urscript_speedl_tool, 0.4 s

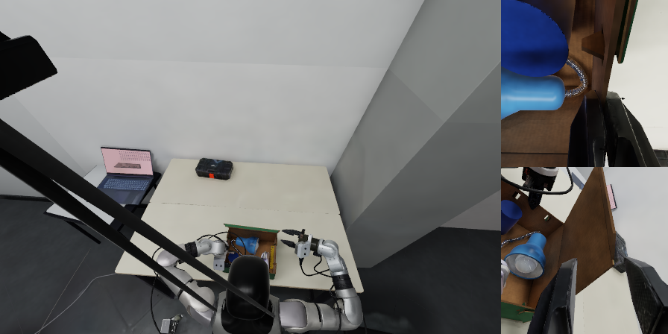R 140 758 332, -89 24 38, 8 -75 66, 36. L -120 943 356, 5 94 35, -99 0 13, 2. Camera 1034, 0 72 69, 100 0 0

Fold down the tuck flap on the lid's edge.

speedl(in_tool([0.003, 0.002, -0.001, 0.00, -0.01, -0.04]), a=5) # right
rq_move(144) # right
speedl(in_tool([0.000, 0.000, 0.000, 0.00, 0.00, 0.00]), a=5) # left
rq_move(255) # left
